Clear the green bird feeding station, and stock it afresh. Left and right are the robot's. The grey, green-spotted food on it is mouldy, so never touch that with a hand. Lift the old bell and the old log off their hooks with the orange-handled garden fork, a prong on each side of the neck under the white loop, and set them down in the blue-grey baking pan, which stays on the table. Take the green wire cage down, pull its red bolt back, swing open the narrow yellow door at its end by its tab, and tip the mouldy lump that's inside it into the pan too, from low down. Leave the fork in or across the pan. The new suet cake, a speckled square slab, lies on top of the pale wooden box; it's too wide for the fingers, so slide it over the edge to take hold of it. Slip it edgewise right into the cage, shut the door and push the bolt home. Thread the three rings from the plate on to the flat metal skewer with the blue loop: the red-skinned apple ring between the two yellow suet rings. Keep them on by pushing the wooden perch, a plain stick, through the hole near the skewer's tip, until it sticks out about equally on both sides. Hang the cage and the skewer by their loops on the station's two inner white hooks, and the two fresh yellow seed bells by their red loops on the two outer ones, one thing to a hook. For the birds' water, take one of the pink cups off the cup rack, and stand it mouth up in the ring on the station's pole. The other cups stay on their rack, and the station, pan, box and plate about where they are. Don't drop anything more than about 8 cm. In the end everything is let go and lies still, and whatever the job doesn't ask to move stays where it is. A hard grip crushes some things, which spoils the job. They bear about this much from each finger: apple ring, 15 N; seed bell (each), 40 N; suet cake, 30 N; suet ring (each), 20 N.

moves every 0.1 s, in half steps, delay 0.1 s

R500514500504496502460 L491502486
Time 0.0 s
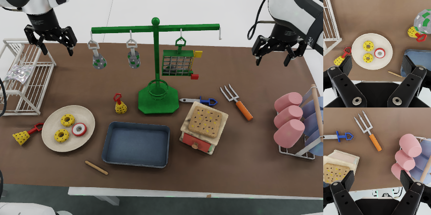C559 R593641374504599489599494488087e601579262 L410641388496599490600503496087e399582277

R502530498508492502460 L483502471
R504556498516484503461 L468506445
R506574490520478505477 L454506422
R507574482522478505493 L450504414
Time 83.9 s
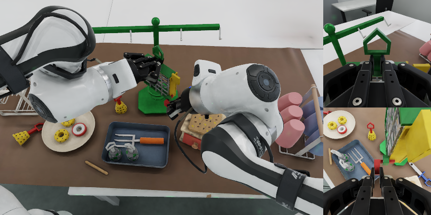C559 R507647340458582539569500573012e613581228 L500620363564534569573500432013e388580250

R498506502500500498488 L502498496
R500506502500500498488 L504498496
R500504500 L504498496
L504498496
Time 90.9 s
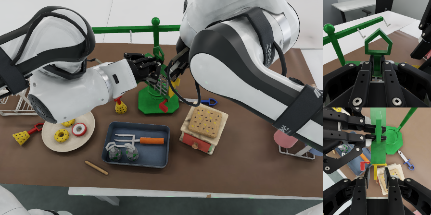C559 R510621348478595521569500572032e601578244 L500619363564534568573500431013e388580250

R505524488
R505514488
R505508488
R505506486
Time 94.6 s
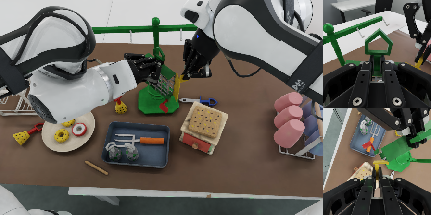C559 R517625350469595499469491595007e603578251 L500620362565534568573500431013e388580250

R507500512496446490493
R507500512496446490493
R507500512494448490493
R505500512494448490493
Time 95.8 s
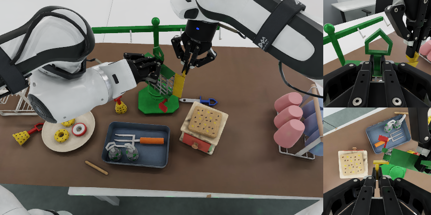C559 R518624355481597482411490545007e591581267 L500620363564534568573500431013e388580250

R501498512499446486493
R501498512499448486493
R500498510499450486493
R500498508499458486493
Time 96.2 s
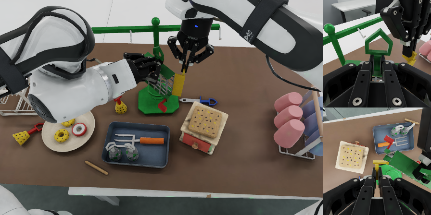C559 R517624357486597479403491521007e587583272 L500620363564534568573501431013e388580250

R502498506499466486493
R504500504499478486493
R504500502499486486493
R506500500499492488521
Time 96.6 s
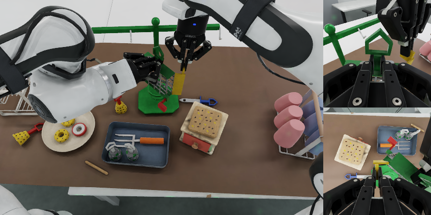C559 R516624358490597478401491506007e584584275 L500619363564534569573501432013e388580250

R506500498499494488521
R506500498499496488521
R506500502499498488511 L504504492
R507500512502500490500 L505504488
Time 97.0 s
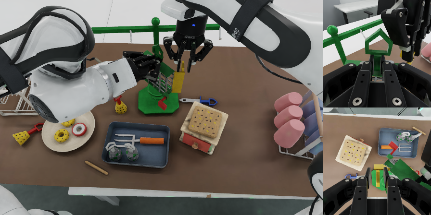C559 R517624356493597477400493503028e584585276 L499619364563533570574501433013e388580250

R503502516502502494500 L505504488
R501504514 L505504488
R498502510 L506502490
L504502494
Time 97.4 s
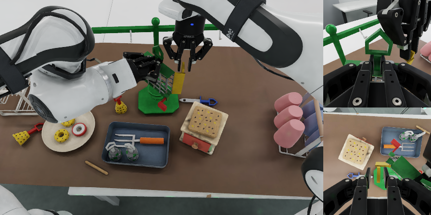C559 R517625357496597477400497502028e582586277 L500619364564534569573501432013e388580250

L504500496
R504496498
R504492498
R504488500
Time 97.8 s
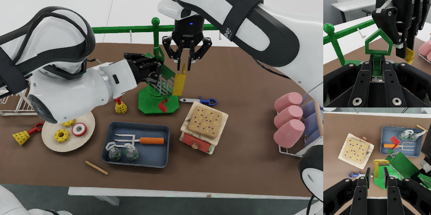C559 R517624358496597478400497502028e582586278 L500620363564534568573500431013e388580250

R502476502
R502466504 L498500504
R498460508 L498500502
R497460512
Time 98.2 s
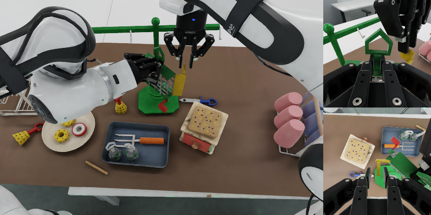C559 R518621358497597478400497503028e581587279 L500620363564534568573500431013e388580250

R493468514
R491476512
R488486511
R488494507
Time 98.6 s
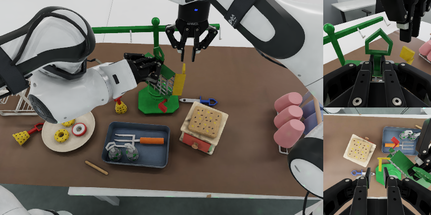C559 R519616359497598478400498503028e580589282 L500620363564534568573500431013e388580250

R488498503
R490498498
R490498496
R490498496
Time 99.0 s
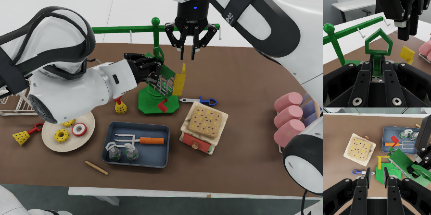C559 R519615360498598479400498503028e579590284 L500620363564534568573500431013e388580250

R490498496
R490500496
R492500496
R496500498
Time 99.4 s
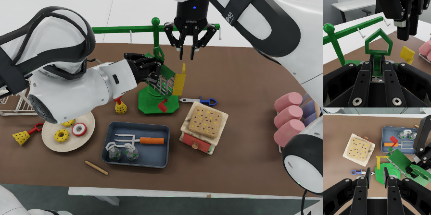C559 R518615360497598478400497503028e578590284 L500620363564534568573500431013e388580250

hold
hold
hold
hold
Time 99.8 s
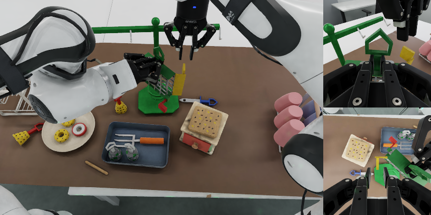C559 R517615360496597478400497503028e579590284 L500620363564534568573500431013e388580250

hold
R504504500502504500472 L490510492
R510510500502510498472 L479522485
R518518499504520498472 L463542472502502502490
R526526501506528498488 L448554460506502504490
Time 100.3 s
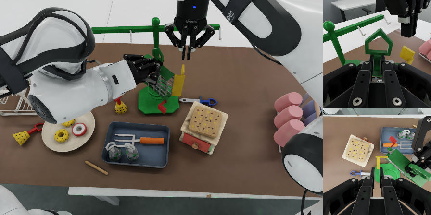C559 R518615360496597478400497506006e579590284 L499622363564536568573499432013e387580250

R532528499508530498500 L442552451508502506490
R542530492508530498500 L435550443510504504490
R548532488508532498500 L433548439512504503490
R551536488510534496500 L431552439512504503490
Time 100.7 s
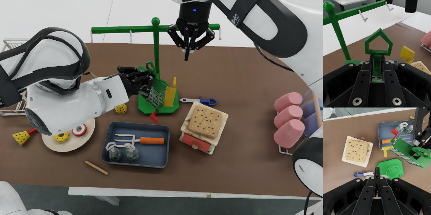C559 R519618362493598480402497521000e582587280 L493632359563538568572502431013e379582250

R546530488508524496500 L448534450512504501490
R552536490510528494500 L456540452512504503490
R556542491512536493500 L462546454516504505490
R552540494512530493500 L472540461514504505490
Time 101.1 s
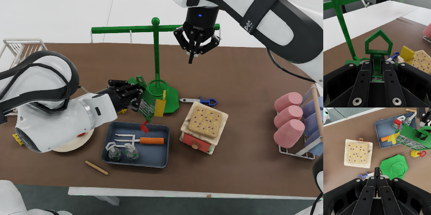C559 R522621361490598482407497536000e586584274 L485640353562538568572505431013e370585246

R558546491512534493500 L484548463516504507490
R564548489514540491500 L496550466518506507490
R566556491516548491500 L505554470523506511490
R564562489516550491500 L511556469523506511490
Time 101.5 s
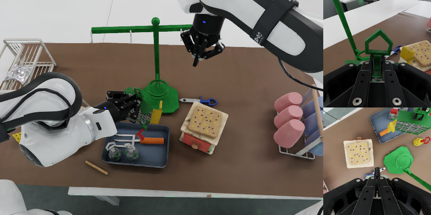C559 R527625362488599488416497555000e591581268 L483650349560538570572511432013e366586246

R559568485516550493500 L513550469521506511490
R557572485516550491500 L515544471521506511490
R553574484516550491500 L515538475521506511490
R551574484516550491500 L519534477521506513490
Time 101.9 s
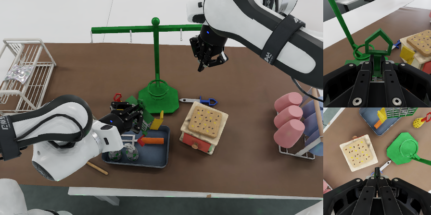C559 R532633363488599495435496576000e596579262 L484659346558537572571519433013e366586248

R549574484516548491500 L521534479523506513490
R549572484516548491500 L525534479523508515490e515492517
R549572484516548491500 L529530477523508517490
R549570486516548491500 L533524472525508519490
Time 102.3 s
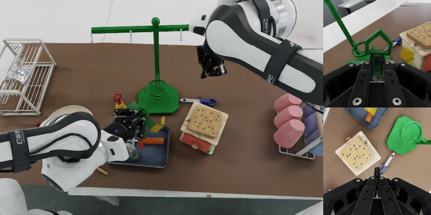C559 R536642363490599501458495591000e599578257 L486665343557535575570528434013e368585248

R549570486518548491500 L535514468527506521490
R547570486518548491500 L537508466527504523490
R547568484518548491500 L536506464527502525490
R547568484518548489500 L533506467527502525490
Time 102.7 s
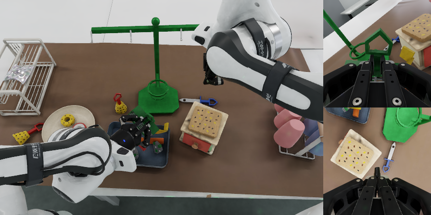C559 R539651364493600508485492599000e601578253 L490668339555532577565542437013e372584249

R547566484518548489500 L529508469529502527490
R545566484518548491500 L527512471527502527490
R545566484516546491500 L527514471527500527490
R545566486516544491500 L529516471527500527490
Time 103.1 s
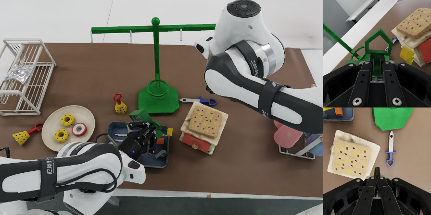C559 R543660364499599512514488598000e601578251 L495669335552528581559557442013e376582248

R541568486516536491500 L529516471527502527490
R535566486514528491500 L531518471527502525490
R529552487512514493500 L523514477521502519490
R524548489510504494500 L523512477519502517490
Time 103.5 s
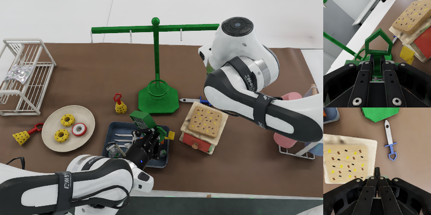C559 R546668363504599515535484592000e601578251 L498672331548524584552569450013e382581249

R520544491510498494500 L523510479519502515490
R518544493510496494500 L523506479519502515490
R516538493510494494500 L521502481515502513490
R514534493508494494500 L521504481513502511490
